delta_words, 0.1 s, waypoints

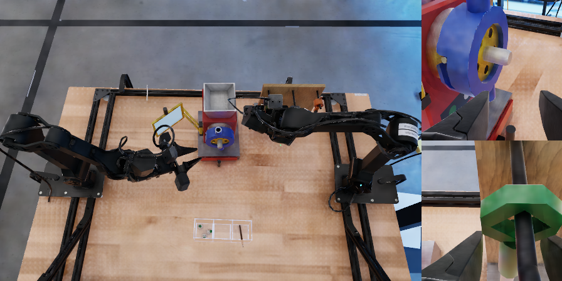R 191 860 527, 0 58 82, 100 1 0, 32. L -47 855 352, 88 25 39, 41 -1 -91, 30. Camera 1022, 0 91 43, 100 0 0

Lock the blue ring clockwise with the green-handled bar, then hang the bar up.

R down 1 tipaway 0 close 32 L near 1 tipleft 1 open 10
